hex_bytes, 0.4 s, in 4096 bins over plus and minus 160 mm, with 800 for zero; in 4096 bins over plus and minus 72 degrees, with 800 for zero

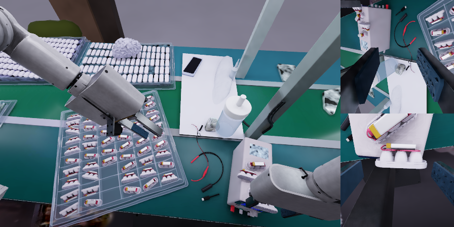R 244 467 23, -4 99 -12, 97 1 -25, 78. L -53 352 179, 62 77 -14, -75 64 16, 42. Camera 635, -1 83 56, 100 1 0

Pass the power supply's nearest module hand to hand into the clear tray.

81D8078967FF80280C8578008008008008008008C9
